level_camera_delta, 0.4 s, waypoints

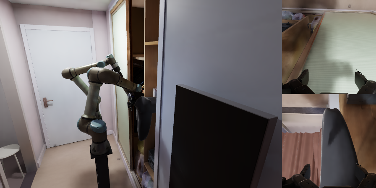R -40 558 1311, 33 41 -85, 93 1 37, 87. L -221 348 1747, 43 89 16, -37 1 93, 88. Camera 1765, 0 29 96, 100 0 0

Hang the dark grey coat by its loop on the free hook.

R511511490499500501500
